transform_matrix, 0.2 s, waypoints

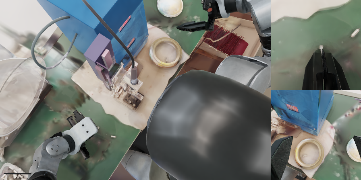R 163 -283 194, 75 31 -59, 35 -94 -4, 82. L 217 89 16, -22 -56 -80, -93 37 0, 0. Camera 98 51 718, 11 -18 -98, -85 -53 0
right matrix: 0.565 0.351 0.747 0.163 0.177 -0.935 0.306 -0.283 0.806 -0.041 -0.590 0.194; gripper: 0.082
left matrix: -0.295 -0.931 -0.217 0.217 -0.742 0.366 -0.562 0.089 0.602 -0.004 -0.798 0.016; gripper: 0.000

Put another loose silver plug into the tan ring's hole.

right matrix: 0.565 0.351 0.747 0.163 0.177 -0.935 0.306 -0.283 0.806 -0.040 -0.590 0.194
left matrix: -0.290 -0.932 -0.216 0.216 -0.751 0.362 -0.553 0.090 0.593 0.002 -0.805 0.014
